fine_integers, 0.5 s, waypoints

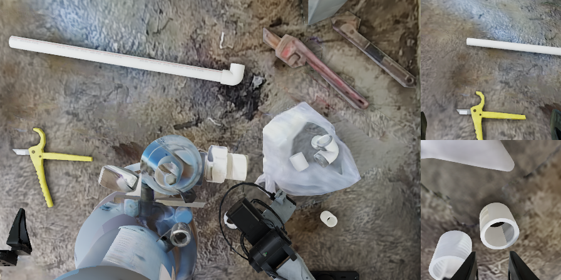R 192 -34 82, -9 -5 -99, -58 -81 9, 26. L 273 511 306, 84 0 -55, 1 -100 2, 98. Camera 497 129 1060, -10 -4 -99, 2 -100 4
19236,-3372,8214,29158,-9496,-1136,2558,27264,51114,30634,27482,338,14881,9820

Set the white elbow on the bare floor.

27314,-10292,12634,28180,-11460,1766,4156,27261,51117,30638,27480,337,14898,9820
